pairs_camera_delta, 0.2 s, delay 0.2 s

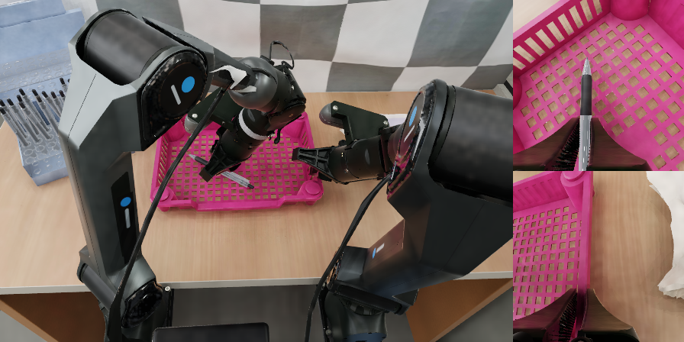R 111 -3 693, -37 11 92, 92 20 34, 7. L -71 -11 702, -47 44 77, 51 -57 64, 9. Camera 581, 2 -62 -78

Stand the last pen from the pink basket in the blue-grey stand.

R: position x=+0 y=+4 z=+0 rotation rx=-1.0 ry=-0.4 rz=+0.0 grip=-6 | L: position x=-24 y=-45 z=-33 rotation rx=-7.2 ry=+9.3 rz=+20.7 grip=-5
